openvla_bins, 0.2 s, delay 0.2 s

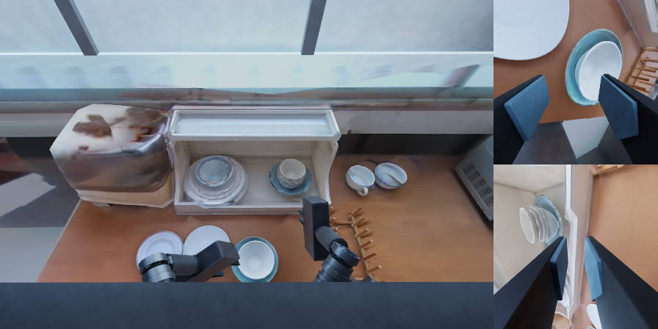R 183 164 749, -5 -6 100, 6 100 6, 17. L -57 294 683, 43 37 82, 80 -58 -16, 52. Base. Camera 827, 1 -62 -79

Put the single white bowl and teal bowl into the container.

128 128 128 128 128 128 47 135 135 142 128 128 128 160 128 128 128
